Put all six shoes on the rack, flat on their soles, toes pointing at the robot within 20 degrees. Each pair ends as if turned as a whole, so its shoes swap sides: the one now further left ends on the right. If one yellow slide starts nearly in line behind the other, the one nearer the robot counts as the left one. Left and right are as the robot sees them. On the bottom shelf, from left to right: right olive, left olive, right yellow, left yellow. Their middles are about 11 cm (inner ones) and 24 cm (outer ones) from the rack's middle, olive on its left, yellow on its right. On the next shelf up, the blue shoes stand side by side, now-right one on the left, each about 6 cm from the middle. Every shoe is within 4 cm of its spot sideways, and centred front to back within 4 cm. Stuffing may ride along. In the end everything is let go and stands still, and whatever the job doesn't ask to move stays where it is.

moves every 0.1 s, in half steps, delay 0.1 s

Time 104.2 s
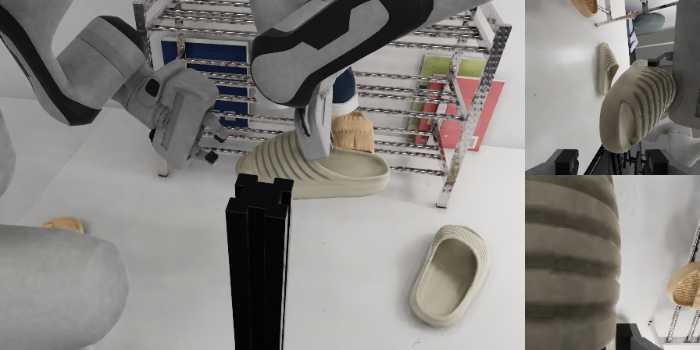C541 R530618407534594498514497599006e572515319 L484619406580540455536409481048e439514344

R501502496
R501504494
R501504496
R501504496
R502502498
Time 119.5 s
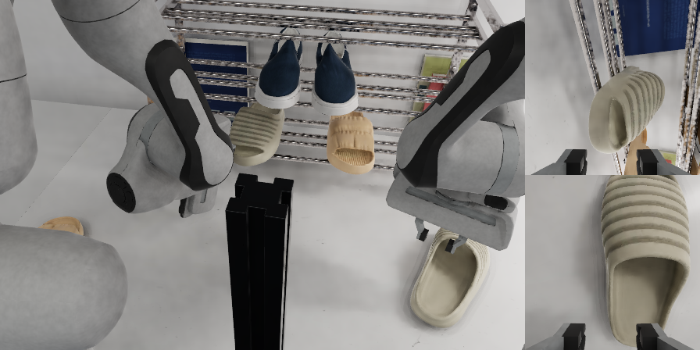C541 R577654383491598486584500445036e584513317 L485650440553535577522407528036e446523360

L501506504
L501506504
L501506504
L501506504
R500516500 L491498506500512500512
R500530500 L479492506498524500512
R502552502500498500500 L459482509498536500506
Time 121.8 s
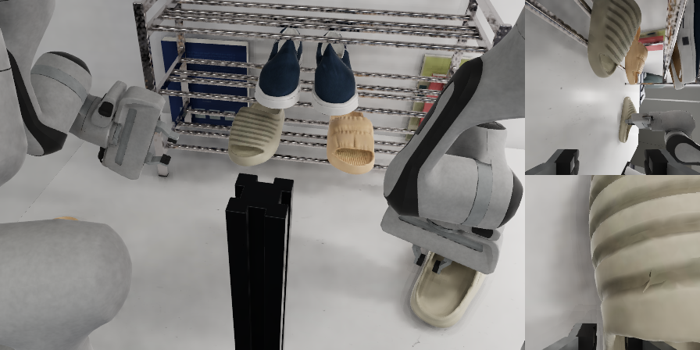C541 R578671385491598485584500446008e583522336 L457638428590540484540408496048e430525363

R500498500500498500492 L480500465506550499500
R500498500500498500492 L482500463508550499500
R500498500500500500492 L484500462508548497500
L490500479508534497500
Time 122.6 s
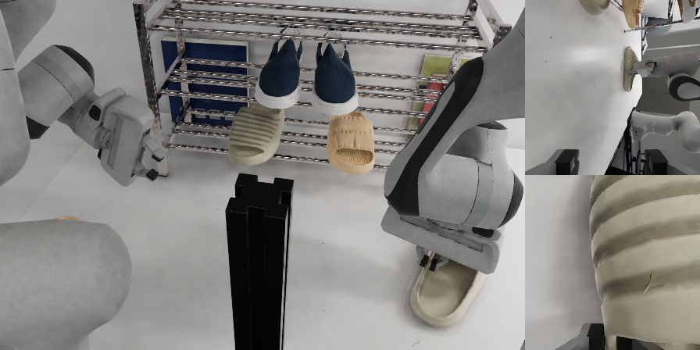C541 R578671385490598485584500446008e583521335 L453639417580540456537408484048e430527366

R497438494 L505496515508504497500
R497438494 L504498513506504497500
R478426491500484498492 L504498510
R463424488500470498492 L501500506
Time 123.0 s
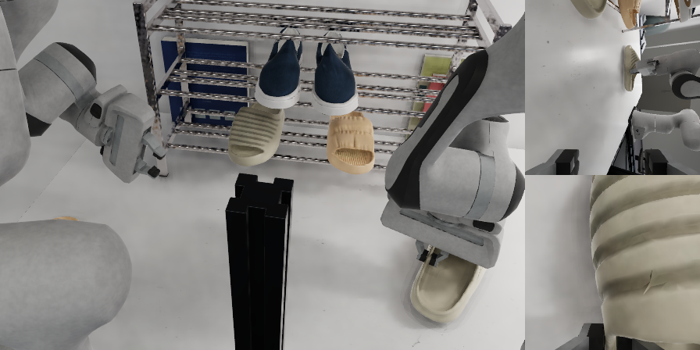C541 R577666387490598485586501449008e583519332 L453638419580540455535408481048e430527366

R446434483500458498492
R434442483500452498492
R428450484500448498492
R431458485498446498492
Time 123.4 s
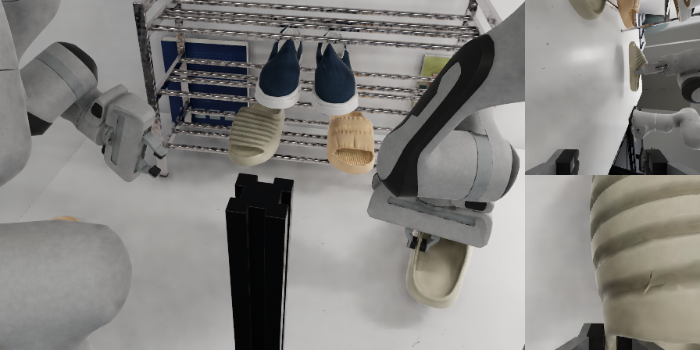C541 R568659387494598484595501469008e581516325 L453638419580540455535408481048e430528366

R433460489498444498492
R434460495498444498492
R435460501500444498492
R434460503500444498492
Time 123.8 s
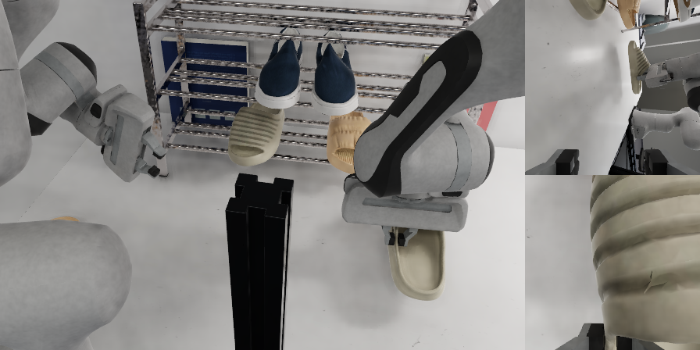C541 R558655386498598482600502497008e579515322 L453638419580540455535408481048e430528367

R434460505499444496492
R434462505499444496492
R434462507499444496492
R435464509499444496492
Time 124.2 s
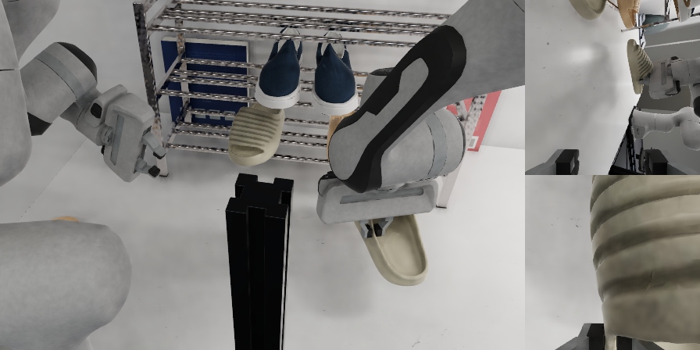C541 R547651388503599483597502525008e577515321 L453638419580540455535408481048e430528367

R435466513499444496492
R436468515499444496492
R434472517499444496492
R432478519499446496492
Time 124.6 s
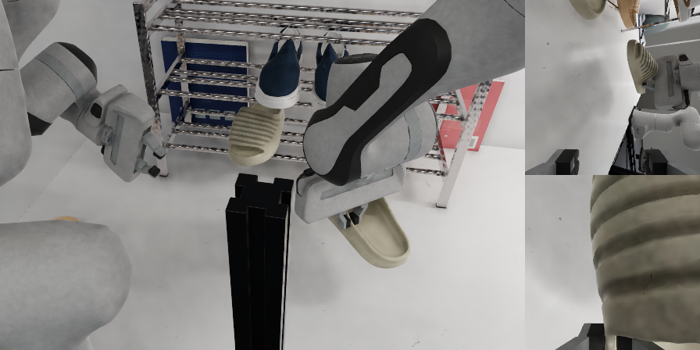C541 R537646390507599486586502552008e575515321 L453638419580540455535408481048e430528367

R431482522497446494492
R429488524497444494492
R427490526497444494492
R426490529497444494492
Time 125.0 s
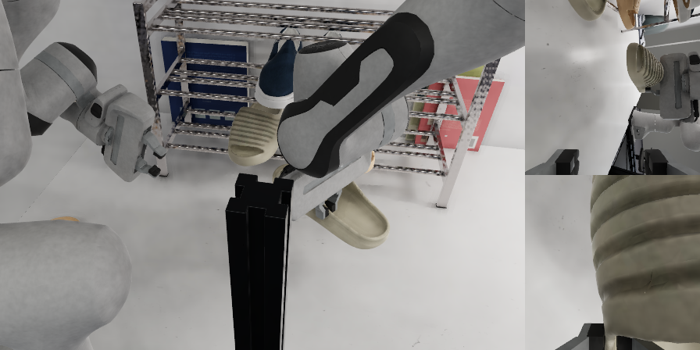C541 R526642393511599489568501574008e572516322 L453638419580540455535408481048e430528367

R426490529497446494492
R424490531499446494492
R424490531499444494492
R426490531499444494492
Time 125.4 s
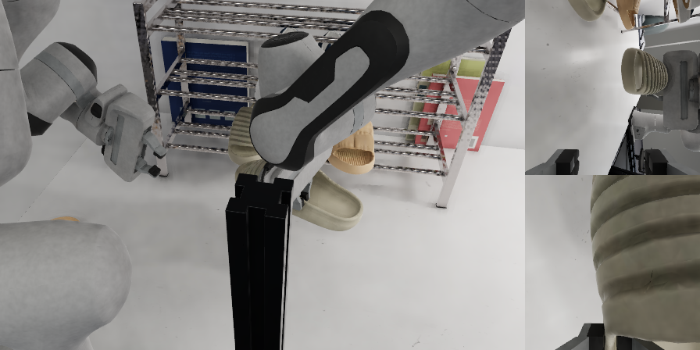C541 R515640397514599493544501590008e569519326 L453638419580540455535408481048e430528367

R447494523499462494492
R451494520499466494492
R457494519499468494492
R459492519501468494492
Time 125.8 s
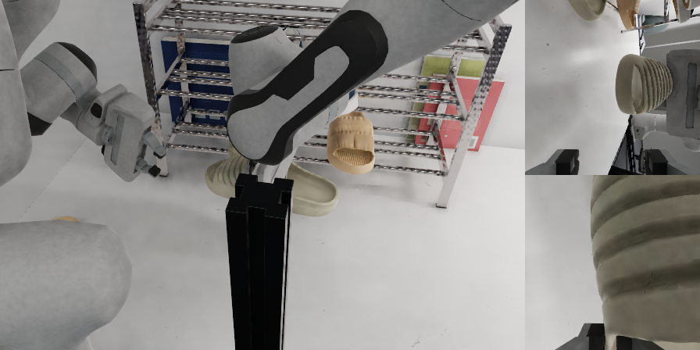C541 R507639400515599495525501597008e567521329 L453638419580540455535408481048e430528367

R466494516501474494492
R470496513501478494492
R473496511499480494492
R475496510499482494492
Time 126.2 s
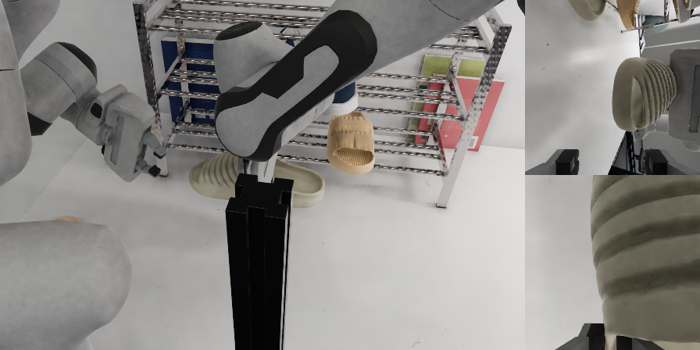C541 R503638401515599498514500599008e565522331 L453638419580540455535408481048e430528367

R477496510501484494492
R477496510501484494492
R477498508501484494492
R479498508501486494492
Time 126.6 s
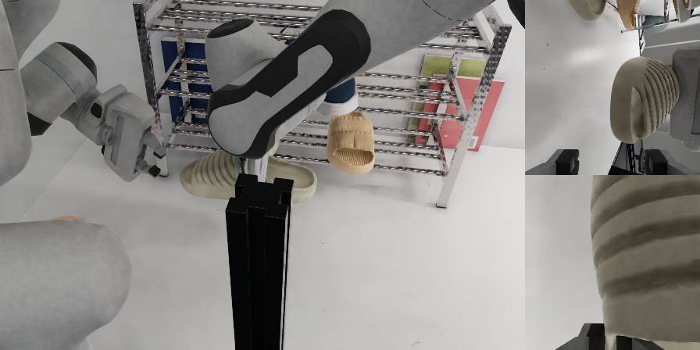C541 R500637403515599499506500600008e564523332 L453638419580540455535408481048e430528367

R483498507501490494492
R488500504501494494492
R492500503501496494492
R496500503501496494492
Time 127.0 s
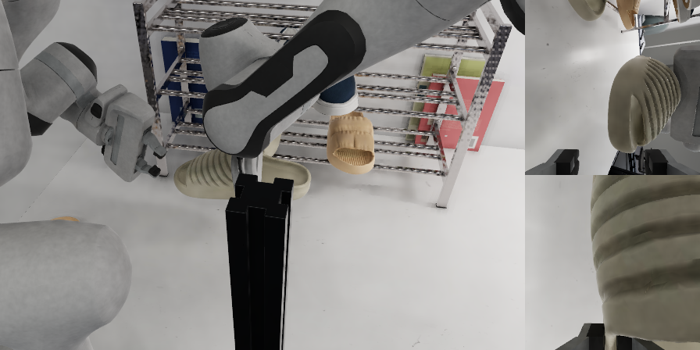C541 R499637403515599499503500600008e564523333 L453638419580540455535408481048e430528366

R496500503501498494492
R496498503501498494492
R496500501
hold
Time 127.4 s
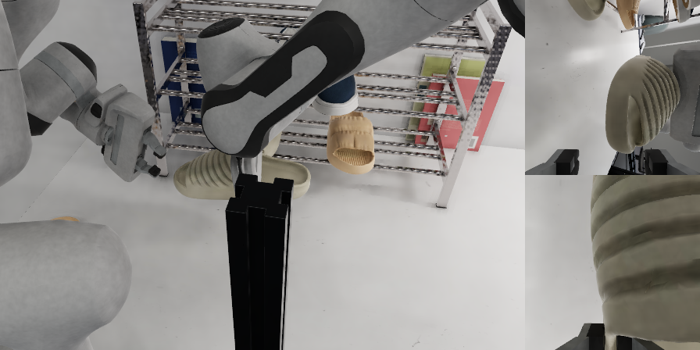C541 R498637403517599500501500600008e563524333 L453638419580540455535408481048e430527366

hold
hold
hold
hold
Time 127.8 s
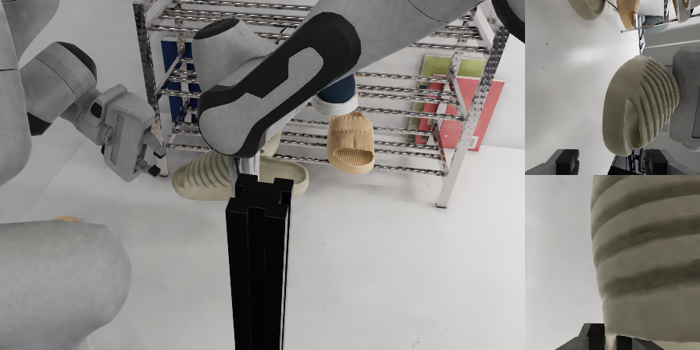C541 R498637403518598500501500600008e563524333 L453638419580540455535408481048e430527366

hold
hold
hold
L514506498
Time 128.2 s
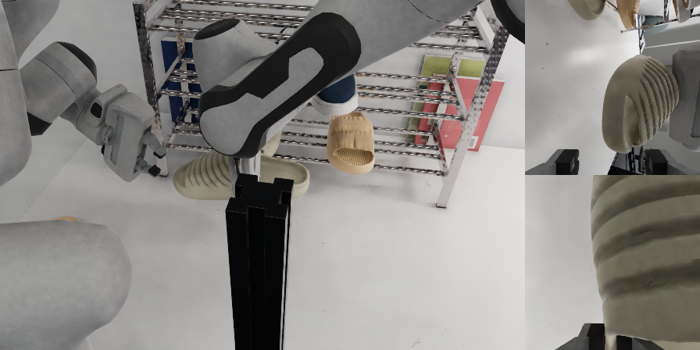C541 R498637403518598500502500600008e563524333 L453638419580540455535408481048e430527366

L530510495502502500500
L543516489
L548520484
L538520485
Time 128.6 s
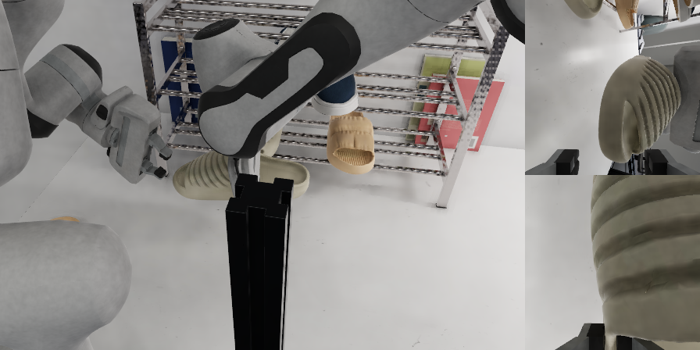C541 R498637403518598500502500600008e563524333 L458639418580539455534408481048e431527366

L528522487
L517522491
L509520494
L509520494
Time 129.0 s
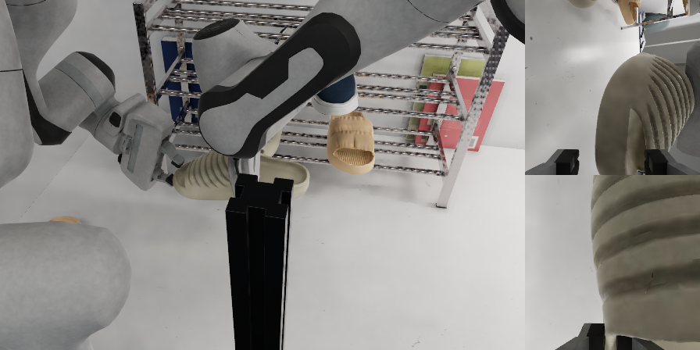C541 R498637403518598500502500600008e563524333 L462642416580539454535408482048e433527367

L510520496
L510518496506502499500
L506516499506502499500
L504512501506502499500
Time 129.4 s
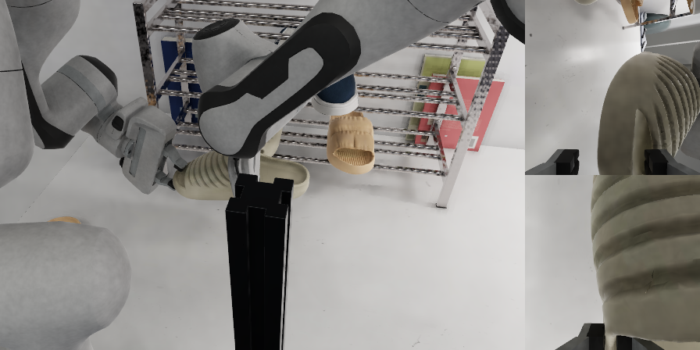C541 R498637403518598500502500600008e563524333 L463643415580540455535408482048e433527367

L502510502506502499500
L500510502506502499500
L500510502506502499500
L500508502
